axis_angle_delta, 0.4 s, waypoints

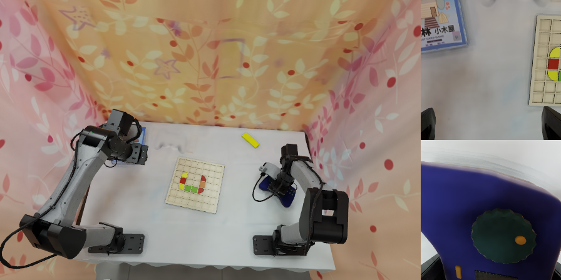R 228 -332 37, -1 -1 -100, 79 -61 0, 67. L 271 239 231, 26 -6 -96, -14 -99 2, 85. Camera -87 -22 991, 49 -2 -87, 1 -100 3

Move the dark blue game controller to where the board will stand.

right position: 4.0 4.0 2.0; rotation: 0.01 0.00 1.00 6.3; gripper: 5.7
left position: 0.0 -3.0 -3.0; rotation: 0.19 0.59 0.78 2.0; gripper: 8.5
